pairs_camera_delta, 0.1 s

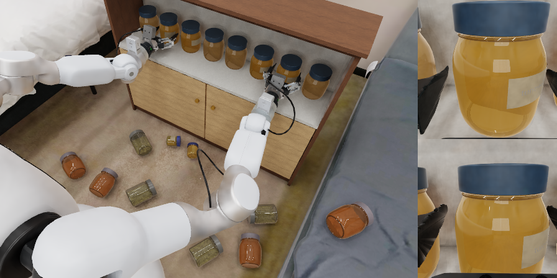R 300 -267 1050, 50 -77 39, 86 42 -28, 96. L -174 -474 1217, 50 -68 54, 87 41 -28, 95. Camera 1171, 3 -60 -80

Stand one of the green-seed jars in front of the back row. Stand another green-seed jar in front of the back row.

R: position x=-14 y=+23 z=-17 rotation rx=-0.3 ry=+0.1 rz=-0.3 | L: position x=-16 y=+23 z=-19 rotation rx=+0.0 ry=+0.2 rz=+0.3 grip=+1
